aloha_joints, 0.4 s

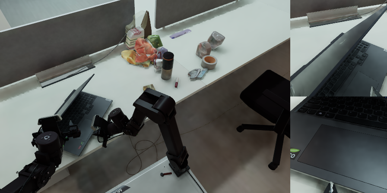R joints 25 109 37 42 -27 -16, 347 -42 19, 48 75 -46, 84 -55 -2, 0. L joints -47 77 43 13 -30 -6, 345 77 199, 91 -25 -32, -27 -96 -2, 88. Camera -183 -14 852, 56 -34 -76, -52 -86 0
[-0.813, 1.337, 0.751, 0.235, -0.520, -0.113, 1.00, 0.443, 1.907, 0.640, 0.736, -0.467, -0.272, 0.00]

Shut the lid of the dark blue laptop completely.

[-0.952, 1.415, 0.710, 0.199, -0.571, -0.236, 0.99, 0.445, 1.896, 0.651, 0.702, -0.460, -0.281, 0.00]
